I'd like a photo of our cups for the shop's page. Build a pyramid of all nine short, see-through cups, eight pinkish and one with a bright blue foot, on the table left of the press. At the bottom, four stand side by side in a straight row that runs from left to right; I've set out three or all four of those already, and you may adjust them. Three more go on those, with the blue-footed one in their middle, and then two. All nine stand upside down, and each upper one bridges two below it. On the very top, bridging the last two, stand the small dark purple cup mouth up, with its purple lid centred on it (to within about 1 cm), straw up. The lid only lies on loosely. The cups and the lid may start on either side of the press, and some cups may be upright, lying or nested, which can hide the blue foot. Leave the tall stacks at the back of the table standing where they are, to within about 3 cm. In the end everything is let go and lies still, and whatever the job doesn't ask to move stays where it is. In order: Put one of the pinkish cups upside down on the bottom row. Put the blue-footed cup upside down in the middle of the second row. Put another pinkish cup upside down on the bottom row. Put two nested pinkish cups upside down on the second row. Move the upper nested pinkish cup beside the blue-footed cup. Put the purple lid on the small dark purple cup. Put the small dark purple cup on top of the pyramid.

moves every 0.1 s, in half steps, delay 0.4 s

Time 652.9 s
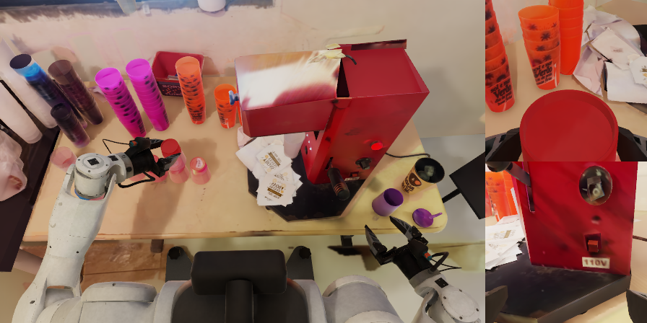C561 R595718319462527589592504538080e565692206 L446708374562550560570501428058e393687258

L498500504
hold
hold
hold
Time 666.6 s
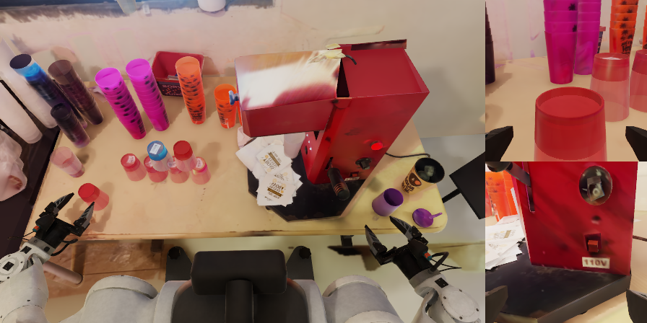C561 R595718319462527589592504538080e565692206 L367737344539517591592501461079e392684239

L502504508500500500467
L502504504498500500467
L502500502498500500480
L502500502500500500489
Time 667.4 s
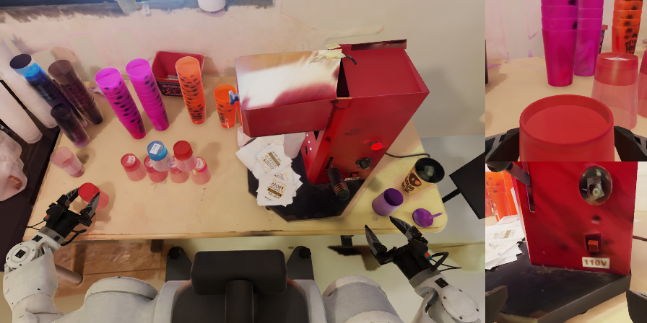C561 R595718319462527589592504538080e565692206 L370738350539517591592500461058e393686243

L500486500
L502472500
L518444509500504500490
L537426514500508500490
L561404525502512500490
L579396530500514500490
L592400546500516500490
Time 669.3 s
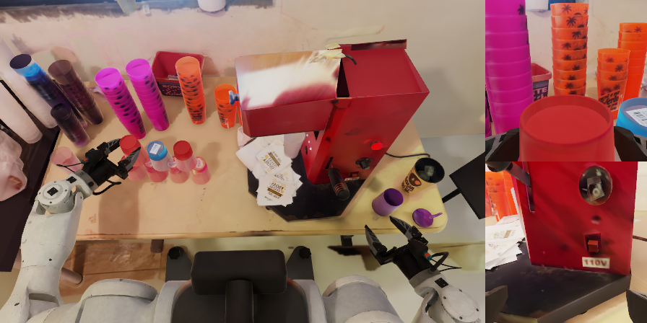C561 R595718319462527589592504538080e565692206 L410709378557517581582501443058e388680250

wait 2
L498508498
L496516496
L498522494
L500522494
L502516496
L502512498
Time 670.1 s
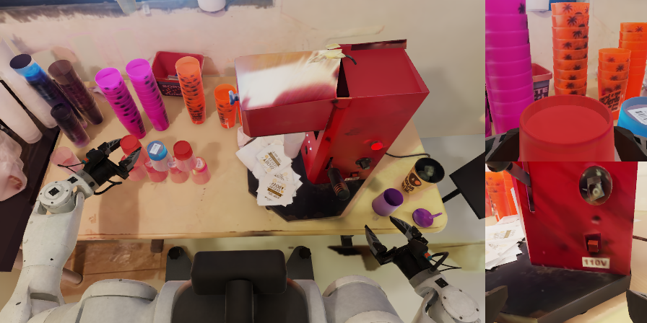C561 R595718319462527589592504538080e565692206 L409710378556517581582501443058e389681250

L502506498500502500514
L502504498500502500511
L500502500500502500507
hold
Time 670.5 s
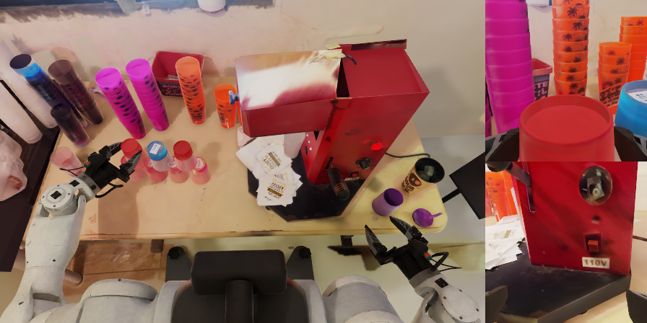C561 R595718319462527589592504538080e565692206 L409713378556517581582501443058e390682250

hold
hold
hold
L496498492
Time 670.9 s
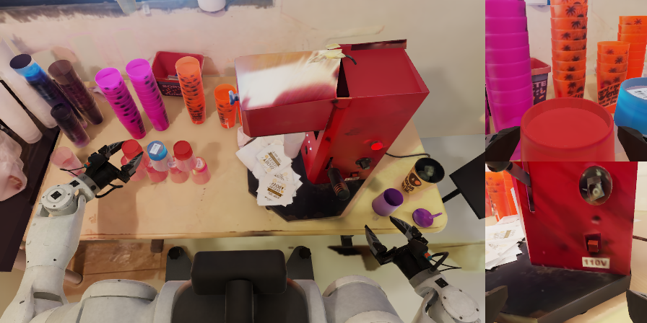C561 R595718319462527589592504538080e565692206 L409713378557517581582501442068e390682250

L489494483
L476488465
L466486450
L446496450504482500506
L430504453510464498506
L420520458514450497509
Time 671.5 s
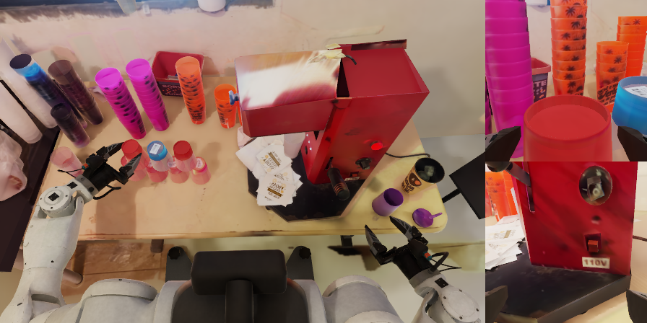C561 R595718319462527589592504538080e565692206 L407712374557517580581501442068e389681247

L409528466516440499506
L405534476516438497500
L403534484516440497500e567562481
L400538496514444497500e562564509
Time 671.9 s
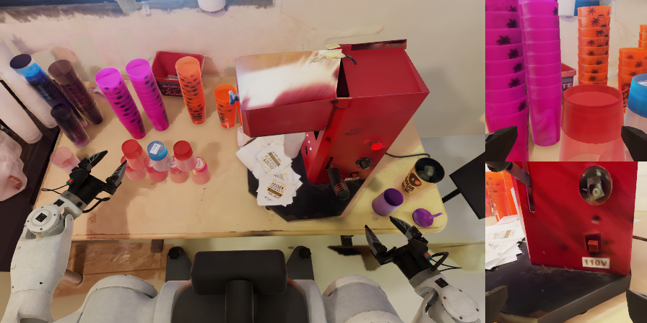C561 R595718319462527589592504538080e565692206 L393712366537510593593504463076e392681235

L396538503514446497500
L399540510514454497500
L403542514514460497500
L417534520510470498500
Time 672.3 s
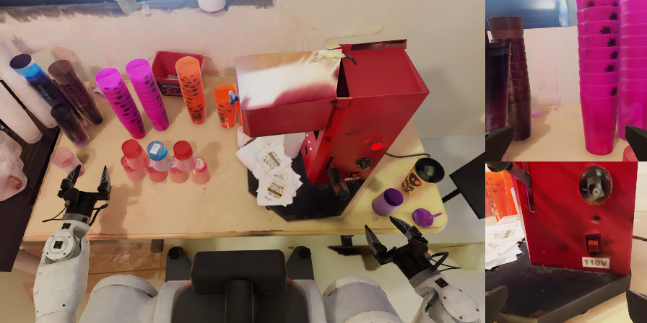C561 R595718319462527589592504538080e565692206 L372720362493499600600505507078e403691230

L433526525508478498500
L457512524506486498500
L475506523502492498500
L489500516
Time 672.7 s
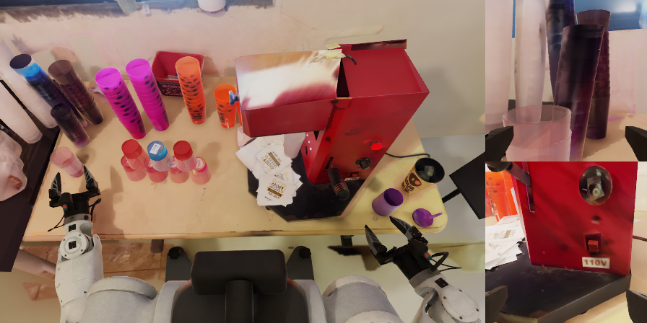C561 R595718319462527589592504538080e565692206 L354727364467491594594502533078e409699239

L496500506
hold
hold
hold
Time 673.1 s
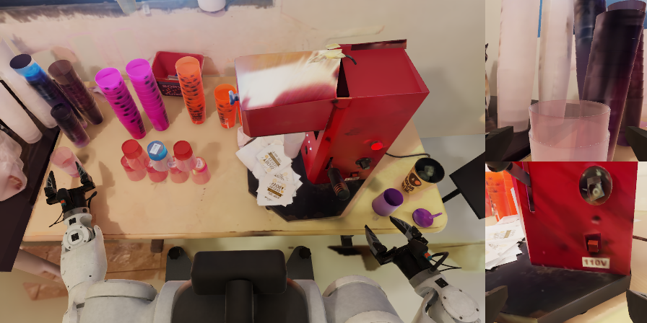C561 R595718319462527589592504538080e565692206 L346729368459488590591500542078e410702249

hold
L496500508
L493502516
L487500531
L480500543
L480496541
L482498537
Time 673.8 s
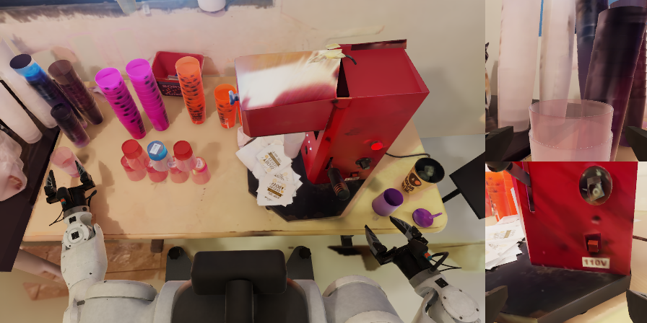C561 R595718319462527589592504538080e565692206 L345730370458488590591500542078e410701253

L489498526
L491498518
L496498510500500502481
L498500504500500502481
